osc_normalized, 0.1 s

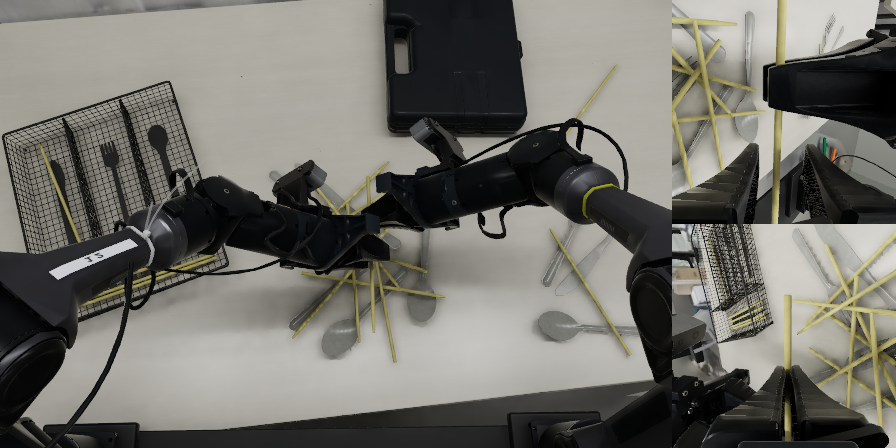R 289 -68 133, 1 78 -63, -1 -63 -78, 4. L 238 -61 135, -1 -78 -62, -1 -62 78, 31. Camera -2 0 849, 37 -3 -93, -3 -100 2

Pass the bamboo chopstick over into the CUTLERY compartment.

[0.000, 0.000, 0.000, 0.000, 0.000, 0.000, 1.00, 0.000, -0.001, -0.002, 0.000, 0.000, 0.000, 0.35]
